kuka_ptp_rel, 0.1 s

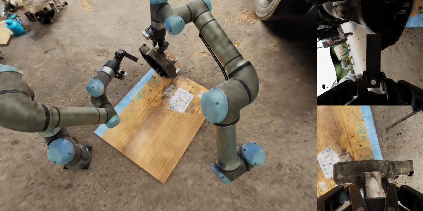R joints 120 -56 47 -82 -90 80, 565 1 328, 1 0 -100, 77 64 1, 49. L joints 34 -83 136 -213 -53 -87, 537 207 310, 92 -28 -28, -19 32 -93, 31. Camera -142 3 1117, 41 -1 -91, 1 -100 1

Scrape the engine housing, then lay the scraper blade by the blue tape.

R: GRIP(11.7)
L: PTP_REL {A1 0.01, A2 0.79, A3 -0.30, A4 -0.96, A5 0.17, A6 -0.45}
L: GRIP(0.5)
